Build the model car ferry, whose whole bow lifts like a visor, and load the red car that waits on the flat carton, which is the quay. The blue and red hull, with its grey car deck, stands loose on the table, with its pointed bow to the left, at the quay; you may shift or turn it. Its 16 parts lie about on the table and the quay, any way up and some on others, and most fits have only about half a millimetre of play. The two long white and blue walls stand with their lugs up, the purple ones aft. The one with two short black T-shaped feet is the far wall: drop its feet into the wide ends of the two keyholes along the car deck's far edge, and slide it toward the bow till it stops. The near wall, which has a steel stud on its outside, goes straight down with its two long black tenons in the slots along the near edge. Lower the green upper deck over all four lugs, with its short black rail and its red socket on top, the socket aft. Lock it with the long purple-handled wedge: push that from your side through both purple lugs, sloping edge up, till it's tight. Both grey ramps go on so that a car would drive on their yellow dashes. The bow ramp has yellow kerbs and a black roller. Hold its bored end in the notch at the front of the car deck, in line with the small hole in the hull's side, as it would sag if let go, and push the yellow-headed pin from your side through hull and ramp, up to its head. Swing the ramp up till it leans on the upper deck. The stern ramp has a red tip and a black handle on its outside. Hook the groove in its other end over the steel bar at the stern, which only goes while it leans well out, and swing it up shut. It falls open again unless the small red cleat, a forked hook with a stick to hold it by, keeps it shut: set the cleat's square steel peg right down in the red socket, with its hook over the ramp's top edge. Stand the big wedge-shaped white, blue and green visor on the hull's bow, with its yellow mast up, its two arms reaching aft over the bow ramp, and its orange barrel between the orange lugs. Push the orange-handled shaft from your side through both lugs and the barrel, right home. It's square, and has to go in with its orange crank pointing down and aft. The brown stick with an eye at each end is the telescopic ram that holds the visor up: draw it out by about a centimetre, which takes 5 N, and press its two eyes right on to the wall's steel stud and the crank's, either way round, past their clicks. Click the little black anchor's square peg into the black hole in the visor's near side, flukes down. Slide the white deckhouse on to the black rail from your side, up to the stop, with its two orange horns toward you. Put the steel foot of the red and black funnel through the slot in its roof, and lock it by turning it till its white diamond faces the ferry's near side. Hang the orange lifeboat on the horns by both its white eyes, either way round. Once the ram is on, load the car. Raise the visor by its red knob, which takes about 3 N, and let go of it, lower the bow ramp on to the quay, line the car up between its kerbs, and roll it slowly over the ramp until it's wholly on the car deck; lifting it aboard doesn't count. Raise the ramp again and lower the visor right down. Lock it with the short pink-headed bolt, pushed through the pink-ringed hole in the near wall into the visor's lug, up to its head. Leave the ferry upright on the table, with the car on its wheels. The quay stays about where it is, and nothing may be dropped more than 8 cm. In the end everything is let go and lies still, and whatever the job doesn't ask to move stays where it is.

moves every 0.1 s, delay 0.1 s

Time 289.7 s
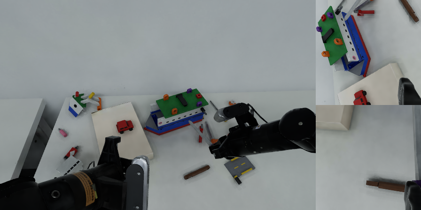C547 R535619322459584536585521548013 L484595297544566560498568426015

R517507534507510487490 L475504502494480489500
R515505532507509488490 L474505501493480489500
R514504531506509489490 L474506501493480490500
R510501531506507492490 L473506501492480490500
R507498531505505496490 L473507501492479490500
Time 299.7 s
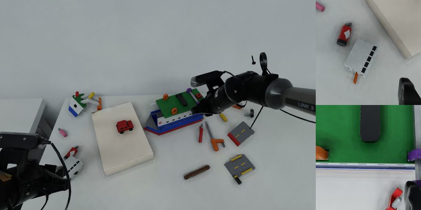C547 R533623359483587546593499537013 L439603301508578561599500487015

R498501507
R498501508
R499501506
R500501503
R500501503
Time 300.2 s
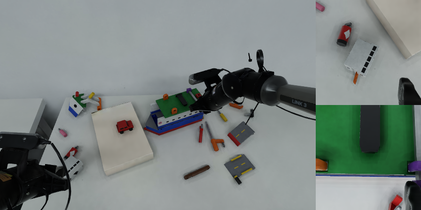C547 R533623361483587546593499537013 L439603301508578561599500487015

R500501502
R500501502
R500501502
R500501502
R500501502
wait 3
R500501501500501500540
R500501501500501500540
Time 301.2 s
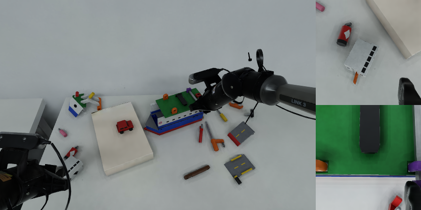C547 R533623362483587545593499537021 L439603301508578561599500487015

R500500501500501500540
R500497500501500500527
R500495500502500500512
R500496500
R500497499
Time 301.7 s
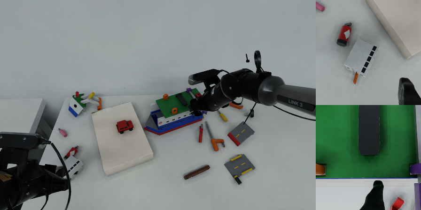C547 R532624362483587546594500535067 L439603301508578561599500487015

R500498498
R501498498
hold
hold
R502491493499500500500
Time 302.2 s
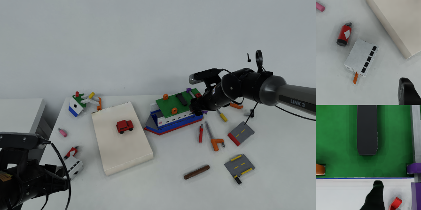C547 R533623362483587546594499535067 L439603301508578561599500487015

R503482486
R508482479496507501500
R512488474494513502500
R513500473492519502500
R513508474491521502500
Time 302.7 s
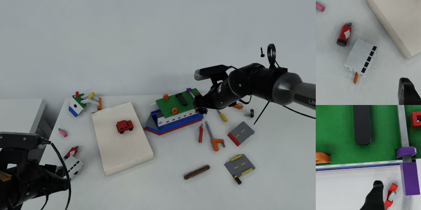C547 R536617356486588546597502524067 L439603301508578561599500487015

R513512476491522502500
R513513477492522503500
R513513477492522503500
R513513478492523503500
R513513478492523502500
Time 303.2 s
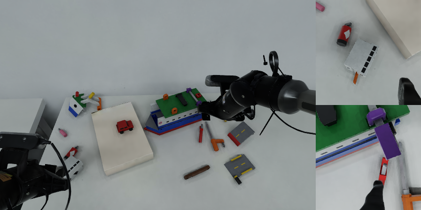C547 R541621347496592540599508493067 L439603301508578561599500487015

R513513477492523502500
R515512477491523502500
R516512477491523502500
R515512477491523502500
R516513477492523502500
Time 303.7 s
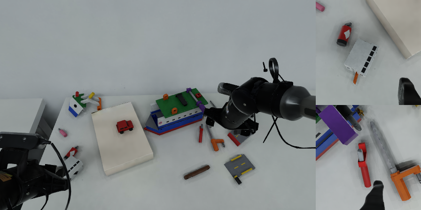C547 R546624340503595532593509464067 L439603301508578561599500487015

R516513477492523502500
R516512477491523502500
R516512477491523502500
R516512476491524502500
R515513474491524502500
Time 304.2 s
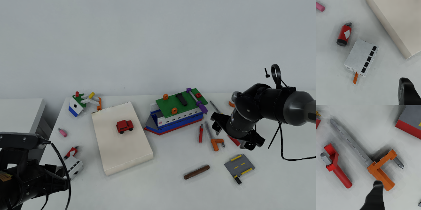C547 R551629332508597522576508435067 L439603301508578561599500487015

R515512475491524503500
R511509481493517502500
R509508483493515502500
R508507484493514501500
R508507483493514501500
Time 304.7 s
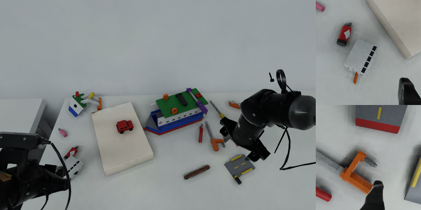C547 R555632326509599514558506419067 L439603301508578561599500487015

R508507484494512501500
R507507485494511501500
R506506486494510501500
R506505487494510501500
R506506486494510501500
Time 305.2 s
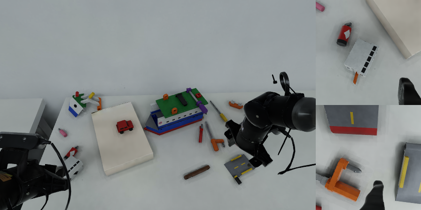C547 R557633323509599509547504412067 L439603301508578561599500487015

R506505487495508501500
R504504490496506500500
R502502492496503500500
R501502494497502500500
R501502494497502500500
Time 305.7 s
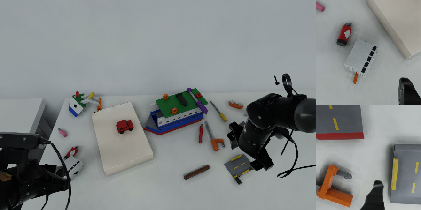C547 R558634321509599507541503409067 L439603301508578561599500487015

R502502494497502500500
R502502494497501500500
R501502496
R501501497
hold
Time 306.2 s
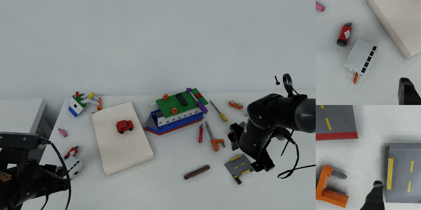C547 R558634319509600504540500408067 L439603301508578561599500487015

hold
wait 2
R501509500
R501515500
R501517501
R500516504
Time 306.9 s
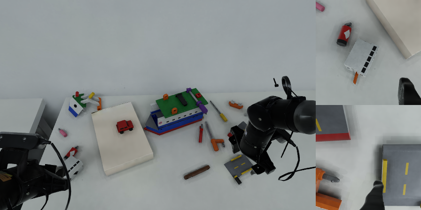C547 R559637318509600502539498408067 L439603301508578561599500487015

R500514505
R500513505
R501509504
R501509504
R501509504
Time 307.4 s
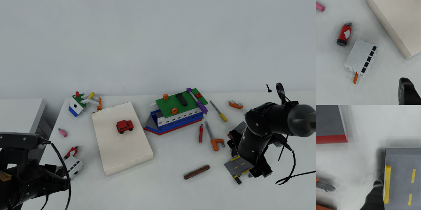C547 R559641318508600502539499408067 L439603301508578561599500487015

R501511504
R501510504
R501507504
R501505504
R501503503
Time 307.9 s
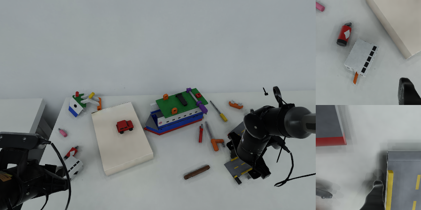C547 R559644318508600502540499408067 L439603301508578561599500487015

R501502503
R501502503
R501502504
R501502503
R500501502
hold
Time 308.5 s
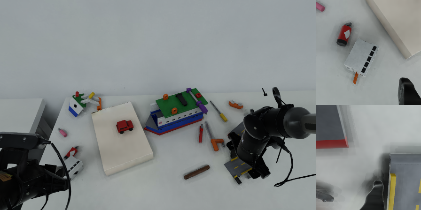C547 R559645319509600503540499408067 L439603301508578561599500487015

hold
hold
R500500500500500500460
R500500500500500500460
R500500500500500500460
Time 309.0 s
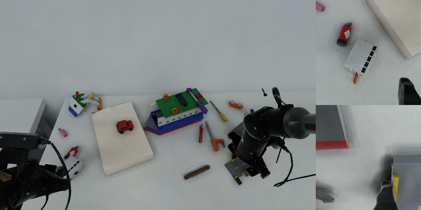C547 R559645319509600503540499408053 L439603301508578561599500487015

R500500500500500500460
R500500500500500500460
R500500500500500500460
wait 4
R498489500 L515498504497501495500
R495477500500500502490 L529495508495502490500
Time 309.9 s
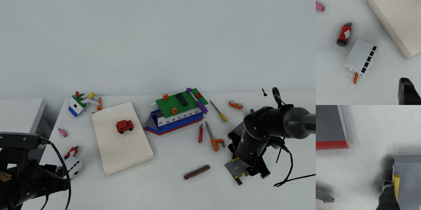C547 R559645319509600503540499408051 L439603301509579561599499486015

R495478501 L527496507495501491500
R486474502500501506490 L531496508494500489500
R477473501499502511490 L536495509493500487500
R475474500499502512490 L535495509493501487500
R469473500499503515490 L537494509492501486500
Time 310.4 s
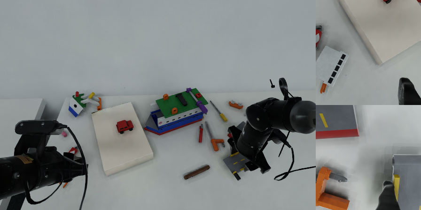C547 R555637320501600503537502407051 L452601305522581554597483486015

R464472500499504517490 L540494510492501485500
R466474501499503516490 L537494509492501486500
R463473501499503518490 L539493509493501485500
R460471500499503519490 L541493509492502484500
R463473500499503517490 L538494508493502486500
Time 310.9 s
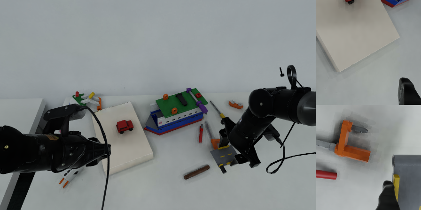C547 R542629321481598502530507405051 L467599310539580545592463488015

R462471500499503518490 L539493508492502486500
R460470500499503519490 L541492509492503486500
R463471500499502517490 L537493508493502487500
R461470500499502518490 L539493508493502486500
R459468500499503519490 L541492508493503485500
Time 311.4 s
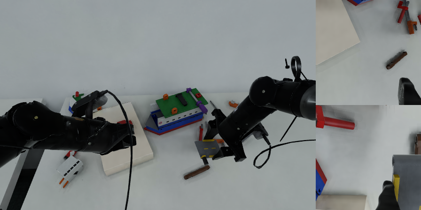C547 R529621322461592501521511403051 L482597315554576537583445492015

R462471499500502518490 L537492507494503486500
R463470499500502518490 L532493505495503489500
R466471499501502517490 L525493503496503491500
R468472501501502515490 L521494501496503493500
R472475501501502513490 L518495500497502494500
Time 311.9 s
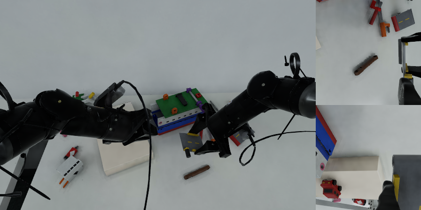C547 R517613321443582502514511402051 L493595320565569531573432496015

R480480501502501510490 L513497499498502496500
R483482501502501508490 L508498498
R484483501502500508490 L504498497
R484483501502500508490 L503498496
R485483502502500507490 L503498496
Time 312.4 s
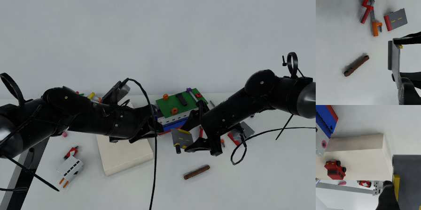C547 R512610321436577502510511401051 L495595320568567530571430497015

R485484502502501507490 L503498497
R486485502502501507490 L502499498
R486485501502501507490
R488487501502500506490
R491489500502499504490
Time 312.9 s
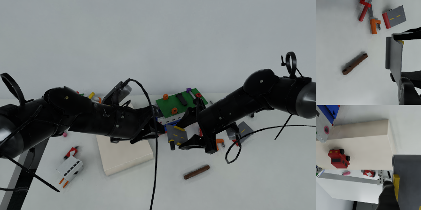C547 R508607322432573503508512401051 L496595319568567529571430496015

R493490500502499503490
R494491500502499503490
R494491501502500503490
R494491501502500503490
R496492501
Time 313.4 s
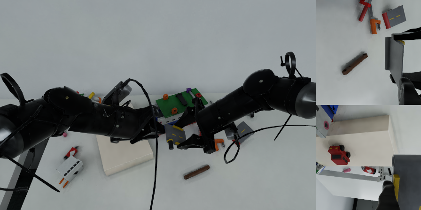C547 R507607322431572503508512401051 L496595319568567529571430496015

R497493501
R499495501
R499497500
hold
hold
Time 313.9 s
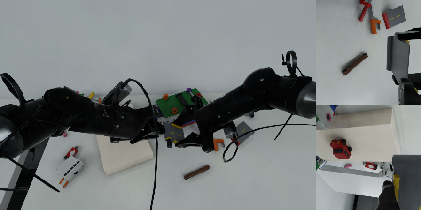C547 R506605322430571504508513401051 L496595319568567529571430496015

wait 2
L505505502
L508508504
L508510505
L507512506
L507511507
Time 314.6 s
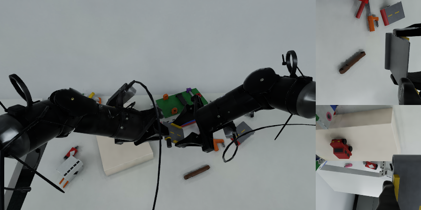C547 R506605322429571504508514401051 L499596319569567527570429495015

L506510507
L506510507
L505510507
L505509507
L504508507
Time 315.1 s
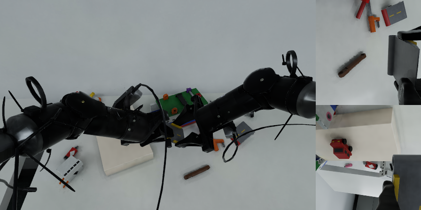C547 R506605322429571504508514401051 L502599320569567527570429495015

L503506506
L501504506
L500503505
L499503505
L499503505
L499503505
L499502504
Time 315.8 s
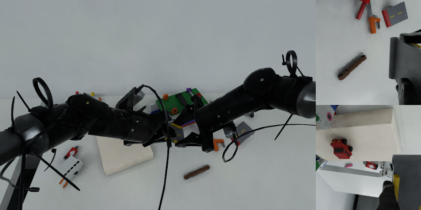C547 R506605322430571505507514401051 L503600321569567527570429495015

L499502503
L499502502
L499502501
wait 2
L499501501500500501485
L499501501500500500485
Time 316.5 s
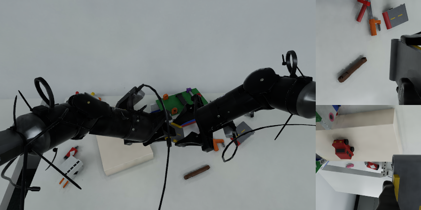C547 R506605323430571505507514401051 L503600321569567528571429495013

L499501500499500500489
L499501500500500501489
L500501499500501500489
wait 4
L500501499500501500514
L500500499500501501505
hold
R500500502 L500498500
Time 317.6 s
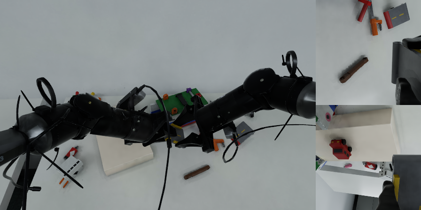C547 R506605322430571504508513401051 L503601321569568527571430494018

R501500503 L500496500
R501500503 L501496500
R500500503 L501497501
R501500503 L500497501
R501500503 L500497500
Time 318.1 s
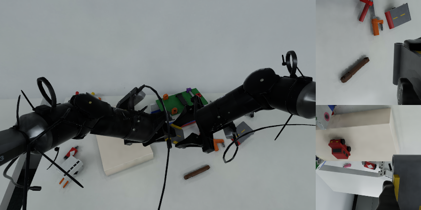C547 R506605322430571504508513401051 L503601322568568527571430495017

R500500502 L493492497
L486486495500499499500
L482483493
L481483491
L488492491
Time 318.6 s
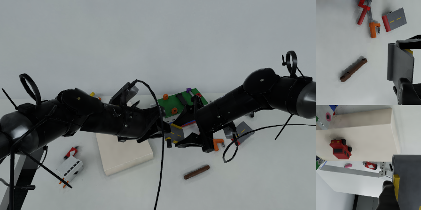C547 R506605322430571504508513401051 L498596321569567530571429495017

L493498493
L498502495
L499503496
L499502496
L499502496
L499502497
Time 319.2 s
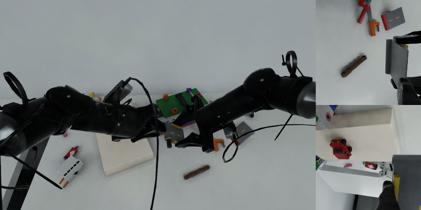C547 R506605322430571504508513401051 L497595320569567529571429495017

L499501498
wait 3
L499499499
R500500500501499499490 L497499498501499499500
L498499499
hold
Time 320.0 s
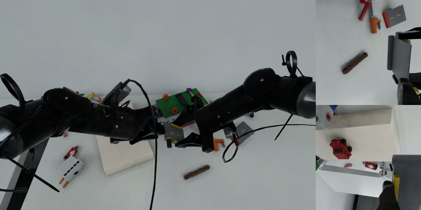C547 R506605322430571504508514401051 L496595319569567528571429496017

L500498502
L501498502
L501498502
L501499502
hold
hold
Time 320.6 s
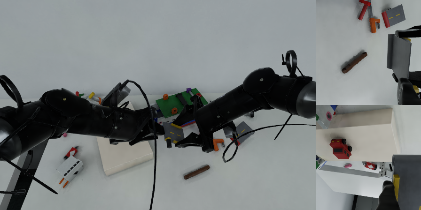C547 R506605322430571504508514401051 L496595319569567528570429496017

hold
hold
L505505502
L510509504
L510510506
L511512505
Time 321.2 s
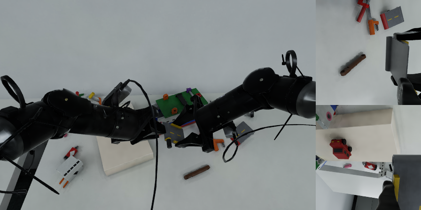C547 R506605322430571504509514401051 L497596320569566529570429496017

L510511505
L510510505
L509509504
L509508504
L509507505
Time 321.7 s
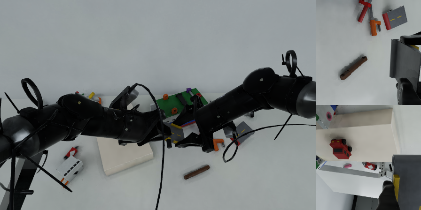C547 R506605322430571504509514401051 L500599321569566529570429496017

L508507504
L506505504
L504502503
L503501502
L503501502
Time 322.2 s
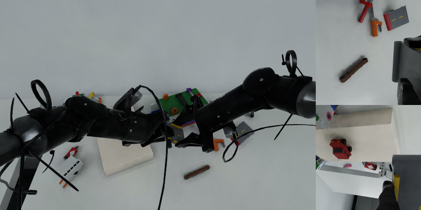C547 R506605322430571504509514401051 L502601321569566529570429496017

L503501502
L502501502
hold
hold
hold
hold
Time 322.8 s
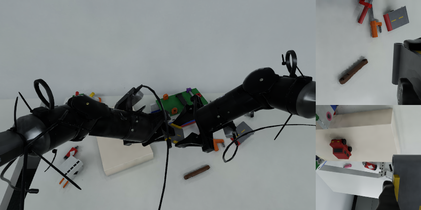C547 R506605322430571504509514401051 L502601322569566529570429496017

L500500500501500500483
L500500500501500500483
L500500500500500500495
hold
hold
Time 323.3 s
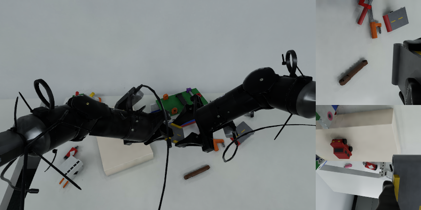C547 R506605322430571505509515401051 L502601322569566529570429495004

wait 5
R500500500499500500514
R500500500499500500512
R500500501500500500510
hold
hold
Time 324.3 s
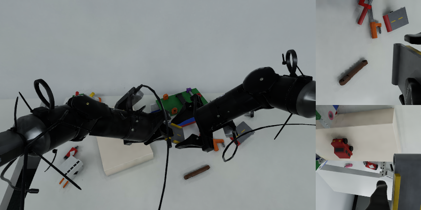C547 R506605322430571505509515401062 L502601322569566529570429495004

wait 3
R510493500
R520484501502499499500
R526482505507496496500 L486501495503500505496
R528482508512493493500 L471502491505499510496
R521488507511493494500 L471501491505499509496
R517494507511492494500 L466500491506498511496
R514496508512492494500 L461501491507497512496
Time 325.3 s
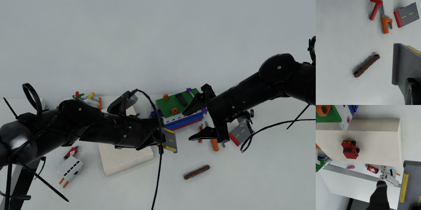C547 R515600325434575508515524404062 L496602319564571530576435493004

R513497508513492493500 L459501490508497513496
R514497510514491493500 L456501489509497514496
R515497512515491492500 L455501489509497515496
R514497512515492493500 L456501489508498514496
R514497513515492493500 L456501489508498515496
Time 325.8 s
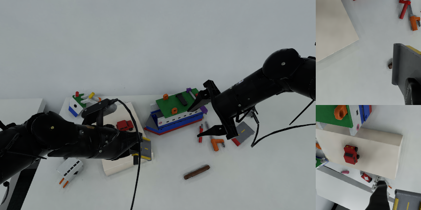C547 R520600328440579513530537412062 L479603313548578540587453488004

R515496514516492493500 L455501488509498515496
R515496514515492493500 L457501488508498514496
R515496514516492492500 L456502488508497514496
R515497514516491492500 L455502487508497515496
R514498514515492492500 L457502487507498515496
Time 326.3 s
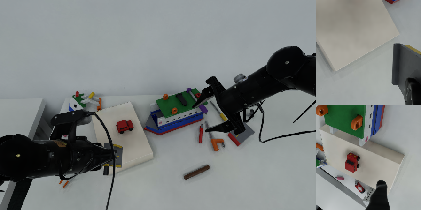C547 R524600333446582520544548424062 L462603307531581549595472486004

R515499514515491492500 L456501487508498515496
R516501515515491492500 L456502486508498515496
R515501514514491492500 L458502486507498514496
R518504515515489490500 L461502487506499514496
R520507516516487489500 L463501488506499513496
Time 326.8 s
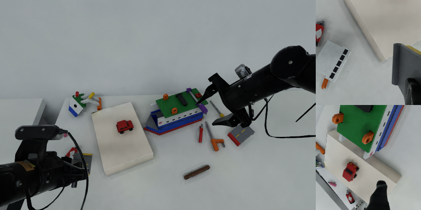C547 R529601338451582529558556440062 L446604302514580558599491488004

R522511518516486487500 L475501491504500510496
R522515519516485486500 L486501495502501506496
R522519519515484485500 L494500498
R523522518514483484500 L497500499
R523524519513483484500 L498500499
